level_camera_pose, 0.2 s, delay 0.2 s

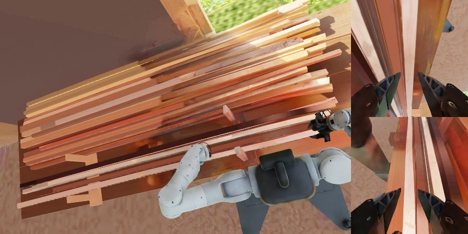R 170 1586 225, -54 83 -12, -22 0 98, 39. L -470 1588 92, -34 94 -7, 21 0 -98, 40. Camera 1708, -34 92 21, 94 35 0
R543896306446583488478500598039 L382897273466594493521500402040

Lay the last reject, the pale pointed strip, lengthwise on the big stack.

R543901305446583488478500598043 L382902273466594492521500402040
